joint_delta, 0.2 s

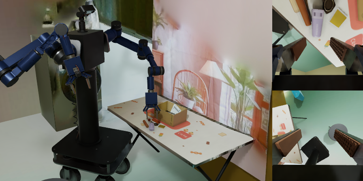R joints 51 -54 -153 -71 -117 -101, 237 -505 425, 29 1 -96, -65 -73 -20, 75. L joints 10 95 -38 86 -52 15, 476 -26 90, 13 -24 -96, 94 35 4, 58. Camera 941 -1612 897, -32 88 -34, 94 34 0

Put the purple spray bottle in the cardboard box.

L507525533501500509501
